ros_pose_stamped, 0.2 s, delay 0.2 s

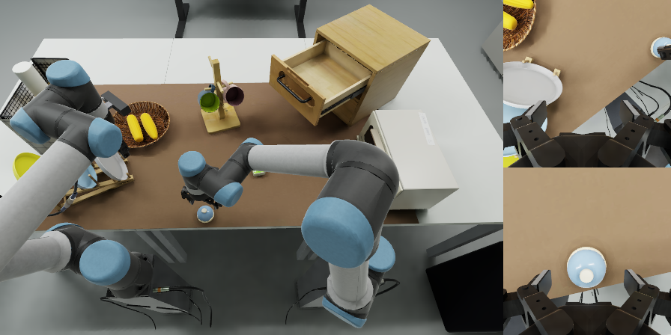R 227 135 80, 0 0 -100, -26 -97 0, 85. L 328 384 309, 0 0 -100, -66 -75 0, 85. Camera -193 -9 1022, 52 -3 -85, -4 -100 1
right_pose: {position: {x: 0.2268, y: 0.1353, z: 0.0795}, orientation: {x: -0.991, y: 0.131, z: 0.000, w: 0.002}}
right_gripper: {position: 0.0846}
left_pose: {position: {x: 0.3282, y: 0.3842, z: 0.3092}, orientation: {x: 0.935, y: -0.354, z: -0.002, w: 0.000}}
left_gripper: {position: 0.0850}

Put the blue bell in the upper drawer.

right_pose: {position: {x: 0.2165, y: 0.1398, z: 0.0765}, orientation: {x: -0.991, y: 0.137, z: 0.004, w: -0.002}}
right_gripper: {position: 0.0848}
